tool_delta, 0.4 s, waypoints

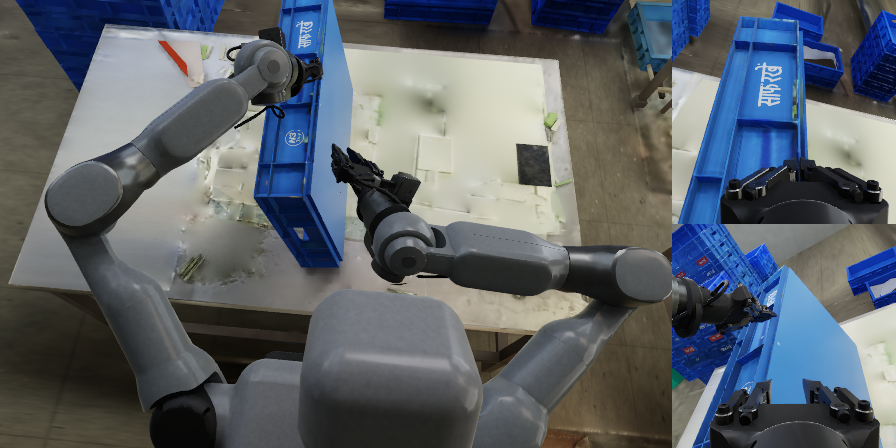R 21 849 551, -32 43 85, 86 50 7, 35. L -35 873 772, 27 70 66, 95 -31 -5, 4. Camera 1282, 1 91 42, 100 -1 0

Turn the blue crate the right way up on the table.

R504471517497502504499 L486540520501497500496
